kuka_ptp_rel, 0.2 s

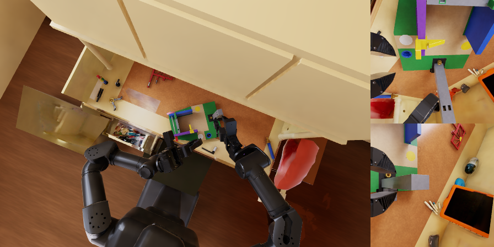R joints 71 -140 -65 -95 -112 27 -15, 609 -78 152, 58 41 -71, 58 -82 -1, 31. L joints -52 43 -76 -133 127 -34 57, 458 -16 131, 63 -48 -61, 32 -55 77, 27. Camera 413 46 1126, 11 4 -99, 38 -93 0

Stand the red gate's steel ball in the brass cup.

R: PTP_REL {A1 -0.50, A2 0.66, A3 -0.09, A4 -0.95, A5 -0.25, A6 0.28, A7 -0.36}
R: GRIP(32.3)
L: PTP_REL {A1 0.80, A2 1.25, A3 -0.28, A4 -1.91, A5 -3.07, A6 -0.03, A7 1.58}
